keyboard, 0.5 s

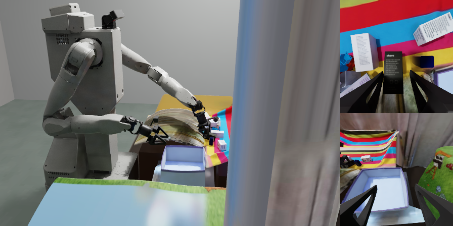R -25 703 1510, 92 38 -12, -13 0 -99, 89. L 251 823 1842, 38 92 -10, -28 1 -96, 62. Camera 866, 0 34 94, 100 0 0

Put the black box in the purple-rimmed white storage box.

L> d3 f14 s2 k1 j1 x11
